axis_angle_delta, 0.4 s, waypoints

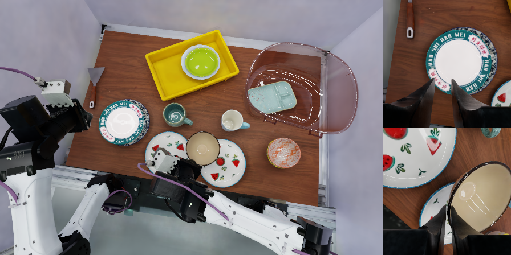R 145 2 132, 54 19 -82, 80 -41 44, 5. L 246 377 218, 70 12 -71, 17 -98 1, 22. Camera 134 -12 794, 20 5 -98, 15 -99 -2

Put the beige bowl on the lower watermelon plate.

right position: -3.1 7.6 0.0; rotation: 0.19 -0.04 0.98 16.4; gripper: 0.0
left position: 0.0 0.0 -0.1; rotation: 0.33 0.88 0.34 0.4; gripper: 2.2
